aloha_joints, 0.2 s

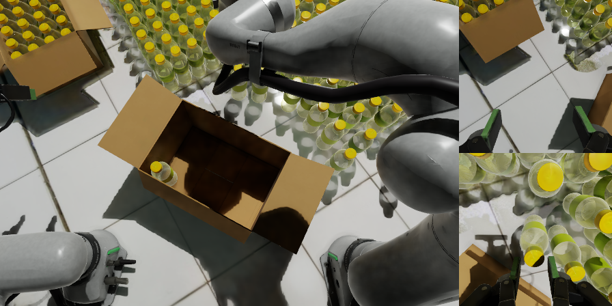R joints 14 21 21 -103 -9 123 22, 543 -41 196, 1 1 -100, 31 -95 0, 39. L joints 6 -62 7 -161 1 125 10, 343 445 370, 44 -2 -90, 3 -100 4, 90. Camera 57 -47 925, 28 3 -96, 2 -100 -3
[0.100, -1.077, 0.126, -2.812, 0.012, 2.185, 0.173, 0.99, 0.237, 0.369, 0.366, -1.795, -0.155, 2.150, 0.386, 0.43]

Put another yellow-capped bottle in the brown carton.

[0.100, -1.077, 0.126, -2.812, 0.012, 2.185, 0.173, 0.99, 0.234, 0.367, 0.371, -1.792, -0.151, 2.130, 0.380, 0.43]
